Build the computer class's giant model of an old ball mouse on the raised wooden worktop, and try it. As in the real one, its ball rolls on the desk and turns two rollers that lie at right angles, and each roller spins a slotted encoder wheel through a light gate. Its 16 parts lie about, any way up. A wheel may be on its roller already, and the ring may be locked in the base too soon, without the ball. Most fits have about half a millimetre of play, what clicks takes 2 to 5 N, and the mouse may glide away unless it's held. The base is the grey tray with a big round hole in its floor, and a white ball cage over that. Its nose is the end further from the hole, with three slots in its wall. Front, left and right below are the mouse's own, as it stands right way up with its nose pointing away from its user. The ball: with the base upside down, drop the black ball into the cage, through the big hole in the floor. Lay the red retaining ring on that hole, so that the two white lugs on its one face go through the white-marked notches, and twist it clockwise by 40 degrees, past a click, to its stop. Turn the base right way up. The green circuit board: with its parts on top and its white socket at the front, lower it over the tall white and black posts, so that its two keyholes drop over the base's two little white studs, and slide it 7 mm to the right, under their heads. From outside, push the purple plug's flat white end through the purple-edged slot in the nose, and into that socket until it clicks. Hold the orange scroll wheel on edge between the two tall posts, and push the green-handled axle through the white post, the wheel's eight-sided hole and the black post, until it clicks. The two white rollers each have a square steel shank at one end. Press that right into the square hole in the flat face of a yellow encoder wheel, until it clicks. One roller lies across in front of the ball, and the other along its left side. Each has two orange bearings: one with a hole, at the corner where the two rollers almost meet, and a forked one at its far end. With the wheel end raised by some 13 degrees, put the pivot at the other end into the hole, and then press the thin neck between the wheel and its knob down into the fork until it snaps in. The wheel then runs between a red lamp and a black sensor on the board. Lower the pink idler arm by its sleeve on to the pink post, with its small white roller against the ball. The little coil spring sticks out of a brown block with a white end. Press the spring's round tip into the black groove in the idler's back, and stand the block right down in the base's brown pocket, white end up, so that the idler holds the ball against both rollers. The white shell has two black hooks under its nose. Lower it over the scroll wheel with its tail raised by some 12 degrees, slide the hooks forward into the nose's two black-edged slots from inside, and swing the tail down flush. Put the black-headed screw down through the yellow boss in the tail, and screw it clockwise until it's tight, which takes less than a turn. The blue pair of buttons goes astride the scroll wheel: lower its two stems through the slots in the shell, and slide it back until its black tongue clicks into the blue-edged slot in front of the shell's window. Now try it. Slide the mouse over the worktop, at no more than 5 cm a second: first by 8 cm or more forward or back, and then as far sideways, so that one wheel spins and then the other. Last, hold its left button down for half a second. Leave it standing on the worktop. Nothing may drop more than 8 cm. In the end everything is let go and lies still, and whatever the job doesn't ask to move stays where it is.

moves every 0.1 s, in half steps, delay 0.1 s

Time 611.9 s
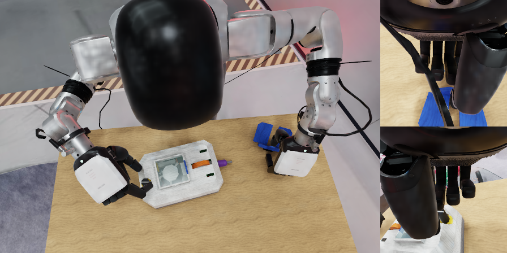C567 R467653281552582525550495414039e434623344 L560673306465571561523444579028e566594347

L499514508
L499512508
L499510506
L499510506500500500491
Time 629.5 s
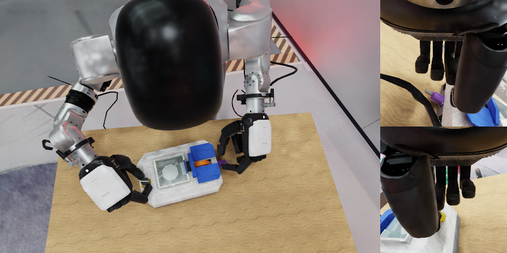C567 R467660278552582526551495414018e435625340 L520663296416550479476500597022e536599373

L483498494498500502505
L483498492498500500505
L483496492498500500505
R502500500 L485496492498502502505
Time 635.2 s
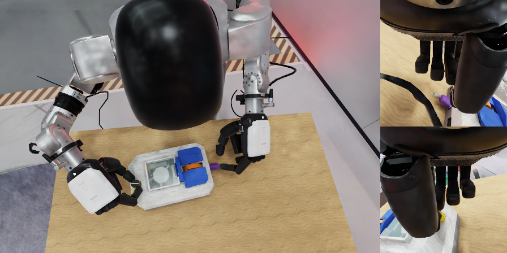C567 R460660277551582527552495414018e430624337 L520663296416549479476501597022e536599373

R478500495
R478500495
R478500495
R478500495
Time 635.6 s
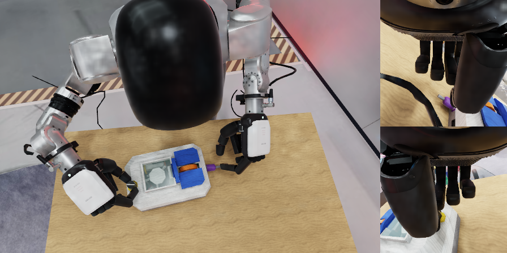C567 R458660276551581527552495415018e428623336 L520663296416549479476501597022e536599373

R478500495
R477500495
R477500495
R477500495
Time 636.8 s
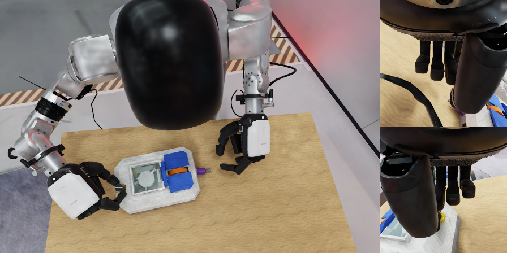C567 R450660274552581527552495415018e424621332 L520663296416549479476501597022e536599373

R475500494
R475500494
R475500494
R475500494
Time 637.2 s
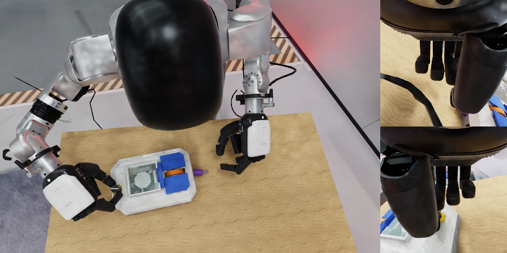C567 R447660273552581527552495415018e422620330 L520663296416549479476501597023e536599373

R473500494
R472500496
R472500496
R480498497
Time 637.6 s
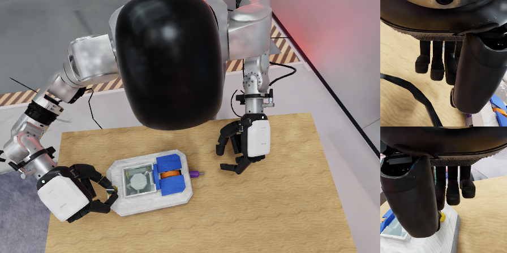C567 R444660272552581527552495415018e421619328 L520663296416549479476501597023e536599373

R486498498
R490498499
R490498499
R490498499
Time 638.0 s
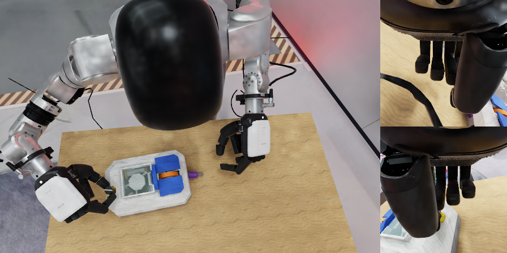C567 R444660272552581527552495415018e420619328 L520663296416549479476501597023e536599373

R490498499
R492498499
R496498499
R498498498
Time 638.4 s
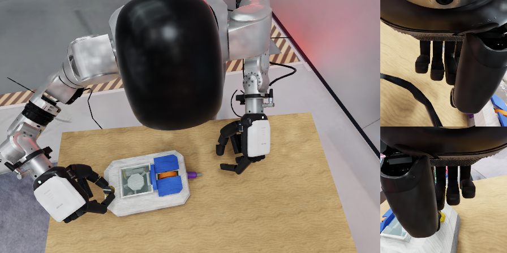C567 R443660272551581527552496415018e420619328 L520663296416549479476501597023e536599373

R498498498
R500500498
hold
hold
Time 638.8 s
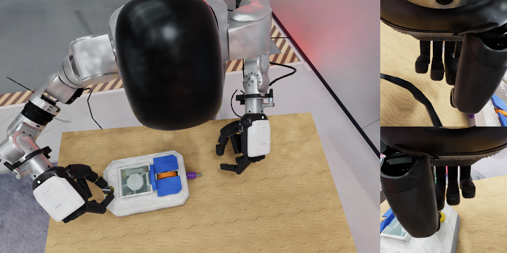C567 R442660272551582527551496414018e420618328 L520663296416549479476501597023e536599373

hold
R502498498498504500490
R502498498498510500490
R503498492498510500490
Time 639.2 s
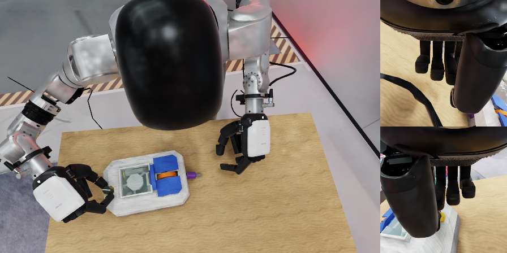C567 R442660272551582526550496414018e420619328 L520663296416549479476501597023e536599373

R504498486498506500490
R502498482
R505498480498504498490
R505498478
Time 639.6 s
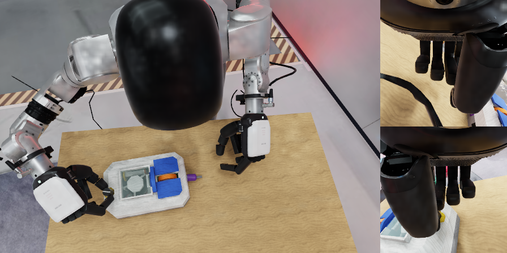C567 R442660271552582524548496412018e421620329 L520663296416549479476501597023e536599373

R507498479
R507498479500504498490
R507498481
R507498481
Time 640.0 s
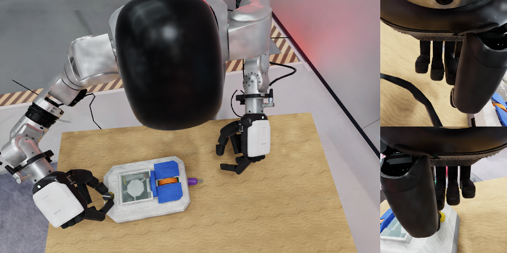C567 R443660268552582524546496411018e421620327 L520663296416549479476501597023e536599373

R507498481
R507498479
R505498478498502498490
R505498478
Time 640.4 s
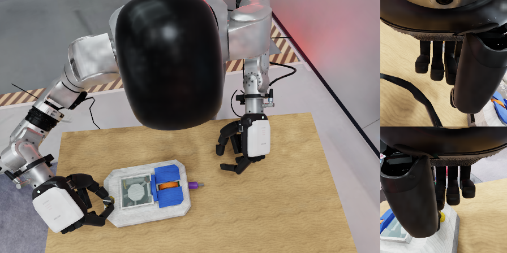C567 R444660265553582524546496411018e422621325 L520663296416549479476501597023e536599373

R507498481498504500490
R507498479
R507498479
R507498479498502498490
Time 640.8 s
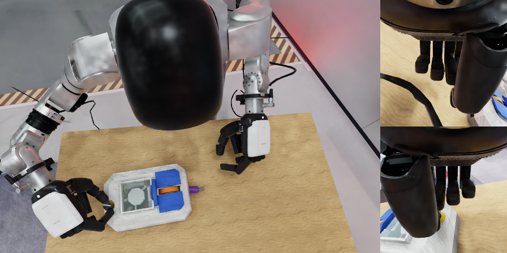C567 R444660262553582523544496410018e422621323 L520663296416549479476501597023e536599373

R507498479
R507498479498504498490
R507498479
R507498479
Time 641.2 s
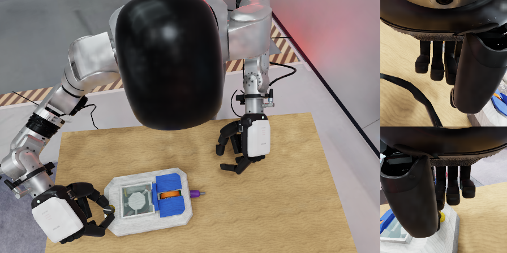C567 R445660260554582522543496410018e422622321 L520663296416549479476501597023e536599373

R507498479
R507498479500502500490 L490486484498508498500
R507498479 L482470471499516496500
R505498478 L476458458497522494500
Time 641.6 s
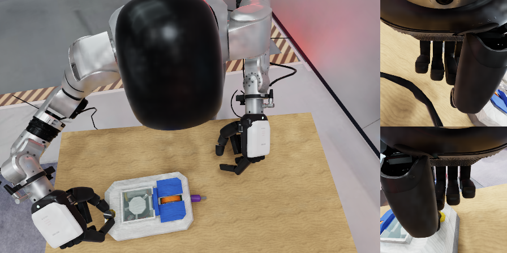C567 R445660257554581521542496409018e423622319 L519661295415549481479501598023e536600372

R507498479498502500490 L474456456497522492500
R507498479 L472462456495524491500
R507498479 L470468455495526489500
R507498479 L464478457495532489495
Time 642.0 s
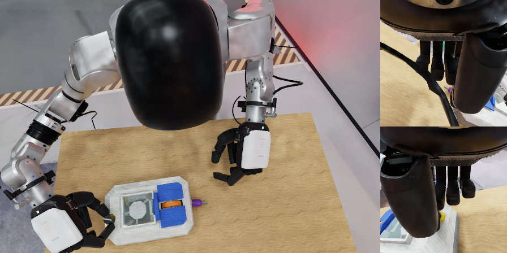C567 R446661254554581521541496409018e423622317 L514654287415552492493504600023e540604368

R507498479498502500490 L461484458497534490495
R505498477 L459494460498536488493
R507498477 L457494460498536488494
R507498477498502500490 L457498460496536487492
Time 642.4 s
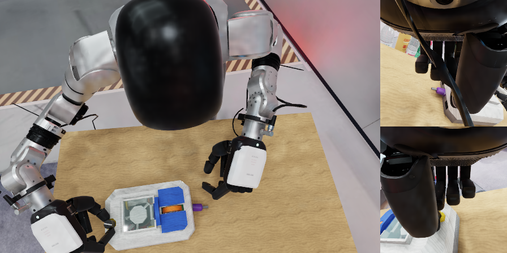C567 R446661251554581520540496409018e423622315 L507652279419558508515507599020e546612358

R507498479 L463502462498534488494
R504498484 L475504474499524492500e504526442
R504498486500502500490 L481502479499520492500e499520451
R504498486 L481500477499518494500
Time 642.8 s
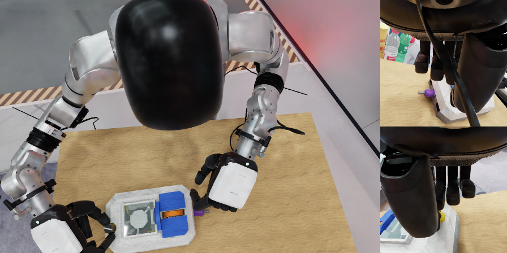C567 R447661249555581520539496408018e424622313 L501652274425562522534507594013e549618344

R504498484 L482496471495518491500
R504498486 L483498477497516494500
R503498490 L490498484497510495500
R506498487 L495496489498506498500
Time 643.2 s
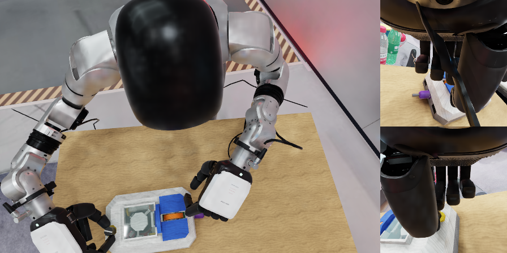C567 R447661247555581520539496408018e424622312 L497652271430565529543506590013e549621338

R506498483498502502490 L499494492
R507498479 L501492490
R505498477 L499490490
R506500485 L500490488
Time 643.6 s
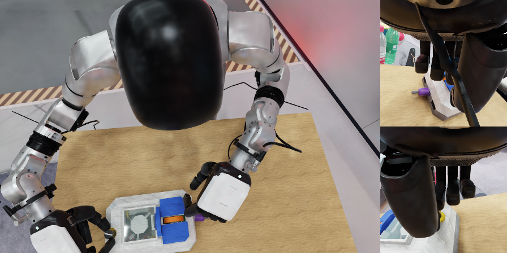C567 R447661245555581519538496408018e424622311 L497652271431565531545505589013e550621337

R505500493 L501492490
R505500497 L501496494
R505500497 L503498496
R505500497
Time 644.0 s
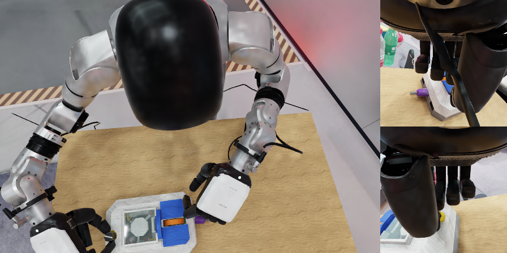C567 R447661244555581519538496407018e425622310 L497651270431566530545506589013e550621336

R505500497
R505500497
R505500497
hold
hold
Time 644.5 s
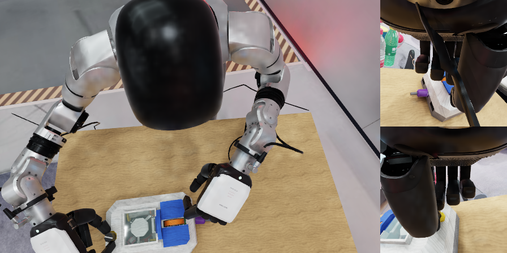C567 R448661244555582518538496407018e425622310 L497651269431566530545507589013e550621336

hold
hold
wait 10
L484506484
L468512467
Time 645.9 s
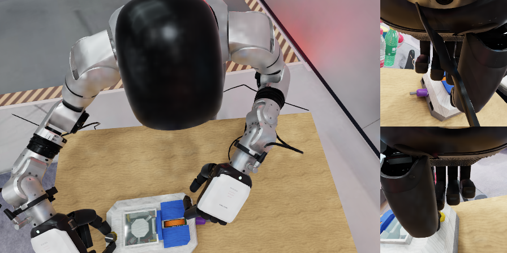C567 R448661244555582518538495407018e425622310 L497651269431566530545507589013e549621335

L459520462498500500500
L460526468
L474520480
L485522490
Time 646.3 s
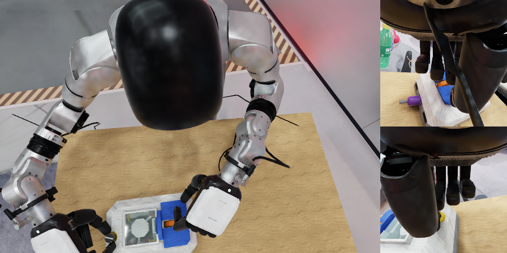C567 R448661244555582518538495407018e425622310 L491653263430566529545508589013e546624329

L491528495
L490528497
L490526499
L494520503500502500500
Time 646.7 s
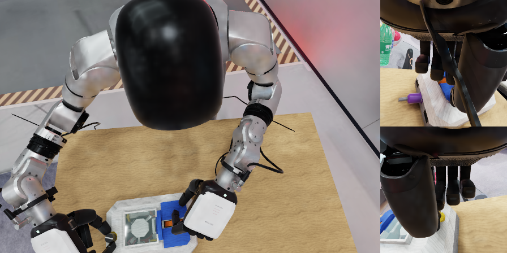C567 R448661244555582518538495407018e425622310 L490658261431566529544507590013e544624328

L495518507
L497516510504502499500
L498518514506502497500
L498516514506502497500
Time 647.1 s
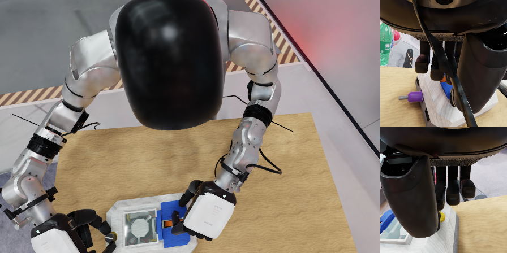C567 R448661244555582518538495407018e425622310 L490660261431566529544508589013e544624328

L500520516506500497500
L501524518508502497500
L501524518508502497500
L501524518509502495500
L501524518511500495500
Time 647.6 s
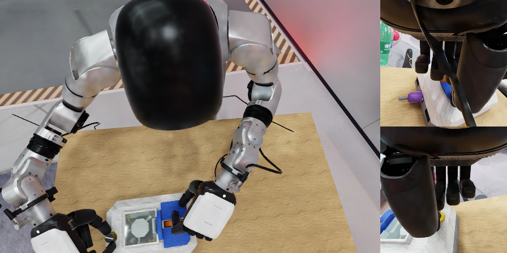C567 R448661244555582518538495407018e425622310 L490660261431566529545508589013e544624328

L501524518511500495500
L502524516508500497500
L502524516508500497500
L502524516508500497500
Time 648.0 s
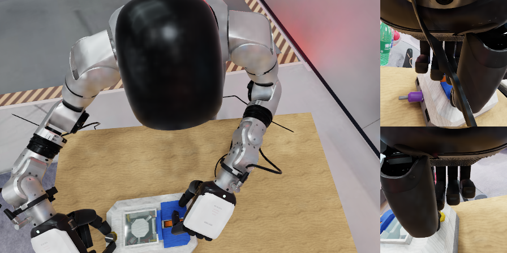C567 R448661244555582518538495407018e425622310 L490660261431566529545508589013e544624328

L501524518509500495500
L501524518509500495500
L502524516509500495500
L504524517508500497500
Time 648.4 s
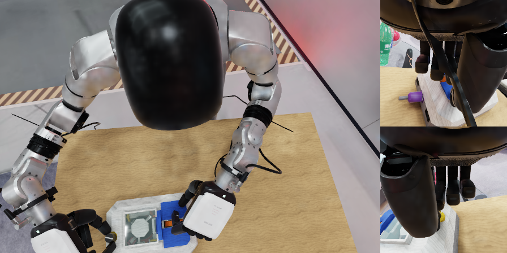C567 R448661244555582518538495407018e425622310 L490660261431566529545508589013e544624328

L504524517510500497500
L501524518510500497500
L501524518510500497500
L501524518510500497500
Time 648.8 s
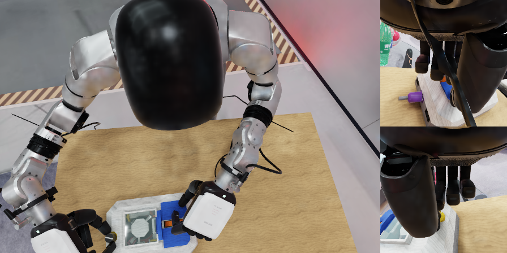C567 R448661244555582518538495407018e425622310 L490660261431566529545508589013e544624328

L501524518510500497500
L501524518510500497500
L501524518510500497500
L501524518509500495500
L501524518509500495500
L500516512506500497500
L501506506504500499500
L499496504502500500500
L500484502
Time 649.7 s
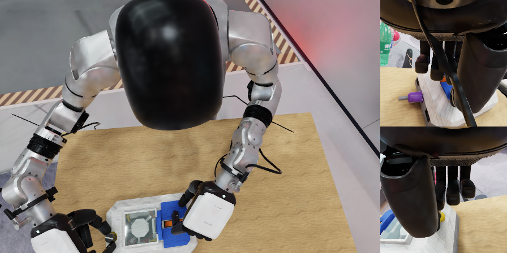C567 R448661244555582518538495407018e425622310 L490660261431566529545508589013e544624328

L503464505
L509448507
R498500498498500500514 L532450517
L552462530
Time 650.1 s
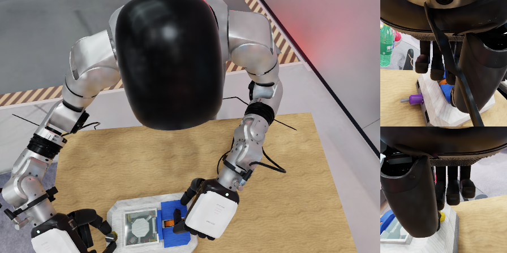C567 R448661244555581518538495408018e425622310 L492655262432567530544506589012e546624328

L539478524
R498500500500502500508 L539476522495502503508
R496500497500502500508 L549478527495502503508
R496500497500502502506 L543482524
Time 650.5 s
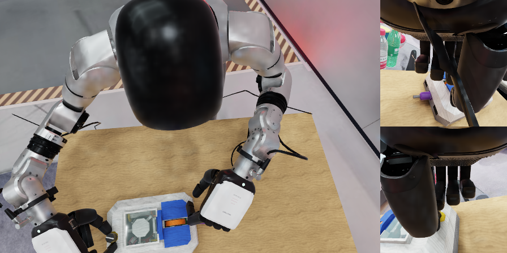C567 R448660244555581518538495408022e425622310 L501652267432566530544505590012e551620334

R496500499500502502518 L544474518494500503509
R496500499500502502518 L551474523494500503509
R498502502502500500512 L545482522496500501507
R497490504504500501506 L546476519496500501511
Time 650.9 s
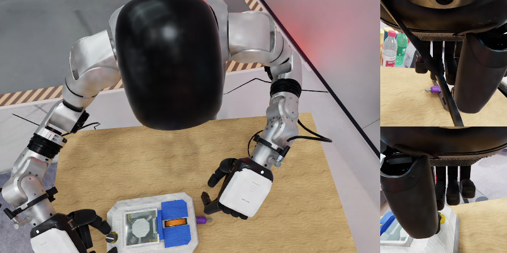C567 R448660243555582517538494408035e425622310 L510650273432566530544505589017e555615341

R499474504504500501505 L557478524498500502510
R500470500 L550484521498500502507
R494464501 L525488508498500502506
R489464507 L508492499498498502505
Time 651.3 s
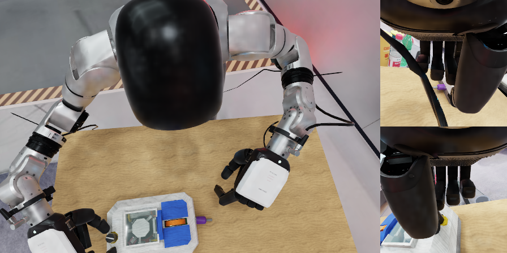C567 R448657244555581518537495407036e424622311 L517648277432567530545506589021e558610346

R471462516 L504498501500498500505
R456466524 L504498501500498502505
R447470529 L502498500500498502505
R452474528 L502498500500498502505
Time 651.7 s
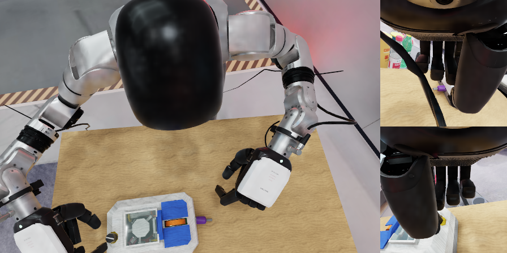C567 R443652247555582519537496407036e422620312 L518647277432567530545507589021e558610347

R458478522 L502500500500498500505
R474486513 L502500500500498500505
R478488511 L502500500500500500505
R480490511 L500500498500500500505
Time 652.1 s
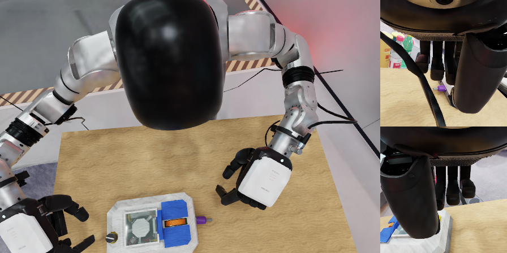C567 R437649250555581518537495407036e419617314 L518647277431566529544507589022e558610347

R478490513 L500500500500500500505
R480490511 L500500500500500500505
R481490509 L500500500500500500505
R481490509 L500500500500500500505
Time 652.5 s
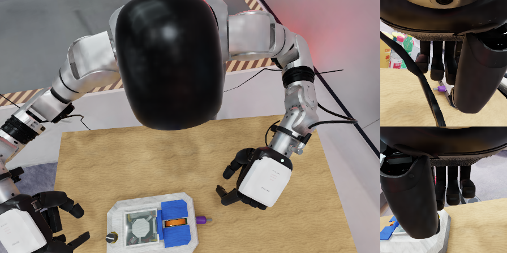C567 R434648252555581518537495407036e418616315 L518647277431566529544507589022e558610347

R482492510 L500500500500500500505
R485494508 L500500500500500500505
R489494505 L500500500500500500505
R494496503 L500500500500500500505
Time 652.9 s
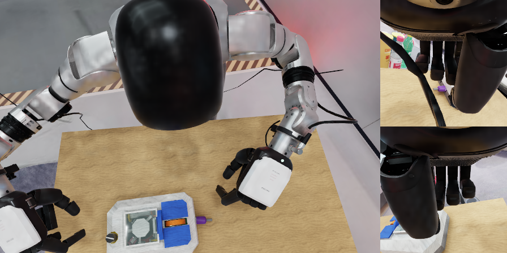C567 R432647253555581518537495407036e417615315 L518647277431566529544507589022e558610347

R495496503 L500500500500500500505
R495498503 L500500500500500500505
R496498501 L500500500500500500505
L500500500500500500505
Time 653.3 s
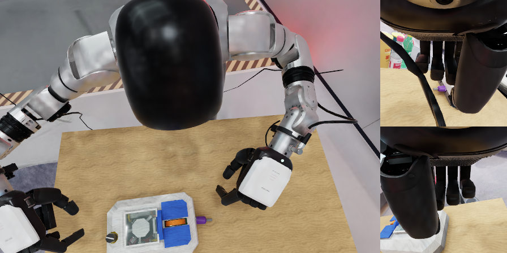C567 R432647254555581518537495407036e417615315 L518647277431566529544507589022e558610347

L500500500500500500505
L500500500500500500505
L500500500500500500505
L500500500500500500505
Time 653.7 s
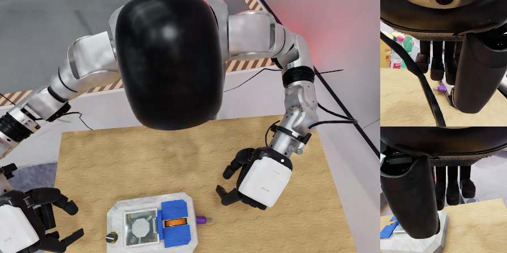C567 R431647254555581518538495407036e417615315 L518647277431566529544507589022e558610347

L500500500500500500505
L500500500500500500505
L500500500500500500505
L500500500500500500505
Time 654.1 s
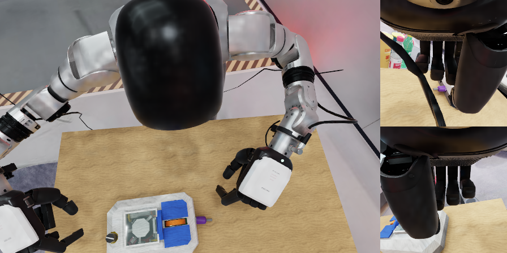C567 R431647254555581518537495407036e417615315 L518647277431566529544507589022e558610347

L500500500500500500505
L500500500500500500505
L500500500500500500505
L500500500500500500505
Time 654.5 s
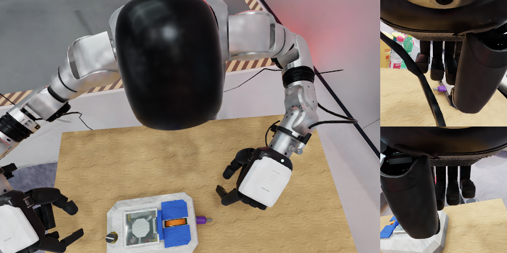C567 R431647254555581518537495407036e417615315 L518647277431566529544507589022e558610347

L500500500500500500505
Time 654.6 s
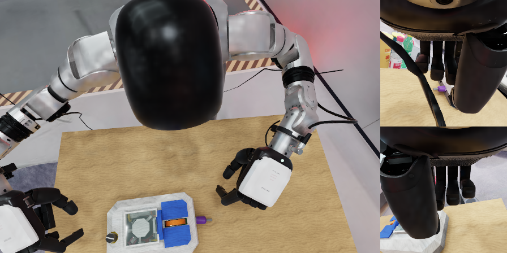C567 R431647254555581518537495407036e417615315 L518647277431566529544507589022e558610347

done
